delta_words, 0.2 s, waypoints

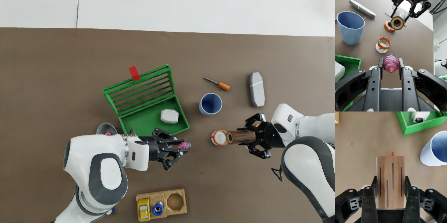R 267 729 29, -45 89 -1, -8 -3 100, 45. L 63 704 -5, 83 56 4, 32 -42 -85, 30. Camera 875, 2 99 15, 100 -2 0

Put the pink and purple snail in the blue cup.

R left 2 up 5 near 4 tipnear 2 cw 1 close 40 L right 28 up 2 away 36 tipaway 4 cw 2 tipleft 7 close 30
